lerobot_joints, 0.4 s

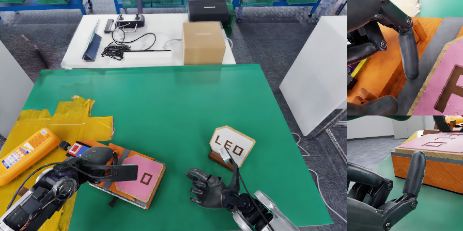R joints -13 -15 36 -79 -80 -13 30, 381 -83 106, 31 91 28, 12 25 -96, 30, tips 76 129 62, 55 130 143, 33 95 74, 11 104 76, -11 113 68. L joints -25 17 -35 -81 -43 -33 19, 412 176 65, -6 -15 -99, -92 39 0, 20, tips 45 -128 83, 5 -129 146, -10 -96 73, -31 -98 75, -50 -97 68. Camera 153 -23 734, 59 -2 -81, -2 -100 1
{"right_j1.pos": -13.3, "right_j2.pos": -15.5, "right_j3.pos": 36.1, "right_j4.pos": -79.4, "right_j5.pos": -79.6, "right_j6.pos": -13.3, "right_j7.pos": 29.9, "right_grip.pos": 29, "right_thumb_x.pos": 76.2, "right_thumb_y.pos": 129.2, "right_thumb_z.pos": 61.9, "right_index_x.pos": 54.7, "right_index_y.pos": 130.4, "right_index_z.pos": 143.2, "right_middle_x.pos": 32.8, "right_middle_y.pos": 95.5, "right_middle_z.pos": 73.9, "right_ring_x.pos": 10.8, "right_ring_y.pos": 104.1, "right_ring_z.pos": 76.3, "right_little_x.pos": -11.4, "right_little_y.pos": 113.3, "right_little_z.pos": 67.6, "left_j1.pos": -24.7, "left_j2.pos": 16.5, "left_j3.pos": -34.8, "left_j4.pos": -81.1, "left_j5.pos": -43.4, "left_j6.pos": -33.1, "left_j7.pos": 18.8, "left_grip.pos": 20, "left_thumb_x.pos": 44.7, "left_thumb_y.pos": -127.7, "left_thumb_z.pos": 83.1, "left_index_x.pos": 4.5, "left_index_y.pos": -129.1, "left_index_z.pos": 145.6, "left_middle_x.pos": -10.3, "left_middle_y.pos": -96.1, "left_middle_z.pos": 73.3, "left_ring_x.pos": -30.9, "left_ring_y.pos": -97.6, "left_ring_z.pos": 74.9, "left_little_x.pos": -50.1, "left_little_y.pos": -97.2, "left_little_z.pos": 68.2}

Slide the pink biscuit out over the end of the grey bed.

{"right_j1.pos": -13.3, "right_j2.pos": -15.5, "right_j3.pos": 36.1, "right_j4.pos": -79.4, "right_j5.pos": -79.6, "right_j6.pos": -13.3, "right_j7.pos": 29.9, "right_grip.pos": 32, "right_thumb_x.pos": 75.4, "right_thumb_y.pos": 129.5, "right_thumb_z.pos": 61.3, "right_index_x.pos": 54.7, "right_index_y.pos": 130.2, "right_index_z.pos": 143.1, "right_middle_x.pos": 32.8, "right_middle_y.pos": 95.5, "right_middle_z.pos": 73.9, "right_ring_x.pos": 10.8, "right_ring_y.pos": 104.2, "right_ring_z.pos": 76.1, "right_little_x.pos": -11.4, "right_little_y.pos": 113.3, "right_little_z.pos": 67.6, "left_j1.pos": -24.1, "left_j2.pos": 14.9, "left_j3.pos": -35.6, "left_j4.pos": -82.3, "left_j5.pos": -43.7, "left_j6.pos": -33.3, "left_j7.pos": 21.0, "left_grip.pos": 19, "left_thumb_x.pos": 44.7, "left_thumb_y.pos": -127.7, "left_thumb_z.pos": 83.1, "left_index_x.pos": 4.5, "left_index_y.pos": -129.1, "left_index_z.pos": 145.6, "left_middle_x.pos": -10.2, "left_middle_y.pos": -96.0, "left_middle_z.pos": 73.4, "left_ring_x.pos": -30.9, "left_ring_y.pos": -97.6, "left_ring_z.pos": 74.9, "left_little_x.pos": -50.1, "left_little_y.pos": -97.2, "left_little_z.pos": 68.2}
